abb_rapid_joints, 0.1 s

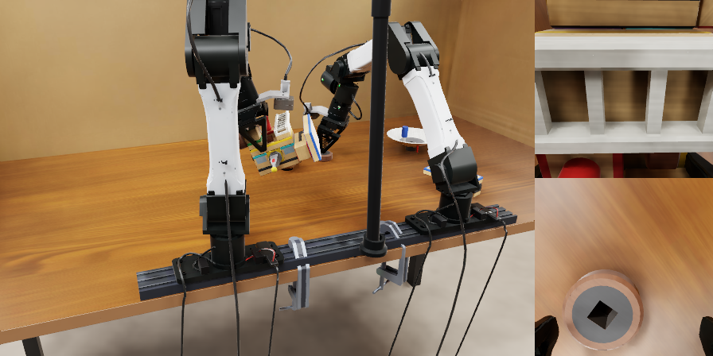R joints 4 129 102 -50 -10 -46, 478 -178 43, 19 20 -96, 77 -63 2, 83. L joints -18 87 75 -80 21 92, 216 111 172, -15 -34 -93, -93 38 1, 63. Camera -722 420 517, 87 -30 -40, -33 -95 -1
T_ROB_R: MoveAbsJ [4.4,129.0,101.6,-49.7,-9.6,-46.3], vmax, fine, tool0;
T_ROB_R: g_MoveTo 83.0;
T_ROB_L: MoveAbsJ [-18.1,87.3,75.0,-79.5,21.0,92.4], vmax, fine, tool0;
T_ROB_L: g_MoveTo 63.2;

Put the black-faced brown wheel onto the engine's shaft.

T_ROB_R: MoveAbsJ [5.7,129.5,98.9,-47.5,-9.5,-44.4], vmax, fine, tool0;
T_ROB_R: g_MoveTo 83.6;
T_ROB_L: g_MoveTo 22.7;
